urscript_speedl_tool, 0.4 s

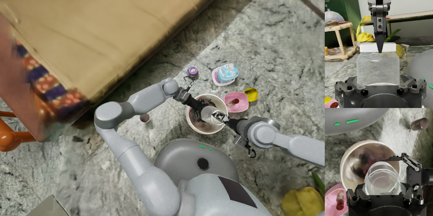R 278 875 55, -21 94 26, -82 -32 48, 77. L 266 938 73, 83 31 -47, -52 12 -84, 96. Camera 1305, -1 99 12, 100 1 0

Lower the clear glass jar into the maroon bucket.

speedl(in_tool([0.008, -0.005, 0.049, 0.10, 0.04, -0.01]), a=5) # right
rq_move(159) # right
speedl(in_tool([0.001, 0.001, -0.031, 0.00, 0.00, 0.00]), a=5) # left
rq_move(0) # left
